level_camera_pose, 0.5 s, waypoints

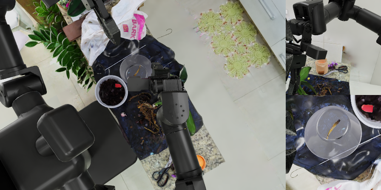R 44 1006 254, -14 89 43, 0 -43 90, 24. L -79 739 281, 45 50 -74, -35 86 38, 24. Camera 1198, 0 99 15, 100 0 0
R511752313486589543500457590024 L480685320545550426465586538024

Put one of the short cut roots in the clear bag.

R527755290492591541557470577024
